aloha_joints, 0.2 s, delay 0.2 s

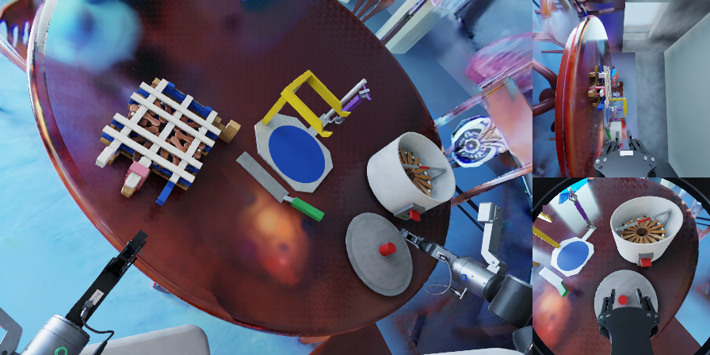R joints -60 36 52 -112 66 39 2, 265 -558 110, 66 -15 -74, -37 -92 -15, 50. L joints 23 50 40 -110 -113 -6 -31, 306 71 122, 74 -67 0, 0 1 100, 18. Camera 136 197 697, 38 -51 -77, -22 -86 46
[0.408, 0.877, 0.693, -1.925, -1.980, -0.107, -0.549, 0.26, -1.052, 0.621, 0.901, -1.947, 1.154, 0.684, 0.034, 0.71]

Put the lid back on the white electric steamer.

[0.408, 0.877, 0.693, -1.925, -1.980, -0.107, -0.549, 0.27, -1.129, 0.613, 0.831, -1.952, 1.013, 0.555, 0.101, 0.72]
